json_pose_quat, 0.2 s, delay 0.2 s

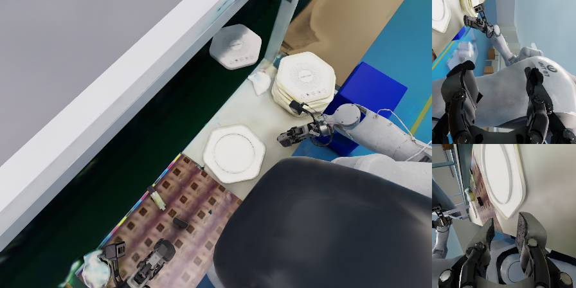R 188 -377 74, 58 65 -49, -33 -37 -87, 30. L 259 155 286, 0 -100 0, 0 0 100, 65. Camera 198 19 967, 19 -24 -95, -78 -63 0
{"right": {"position": [0.188, -0.377, 0.074], "rotation": [0.472, -0.807, 0.308, -0.179], "gripper": 0.030}, "left": {"position": [0.259, 0.155, 0.286], "rotation": [0.709, 0.705, -0.002, 0.000], "gripper": 0.065}}

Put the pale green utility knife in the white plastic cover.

{"right": {"position": [0.166, -0.411, 0.114], "rotation": [0.499, -0.789, 0.302, -0.194]}, "left": {"rotation": [0.708, 0.706, -0.003, -0.001], "gripper": 0.066}}
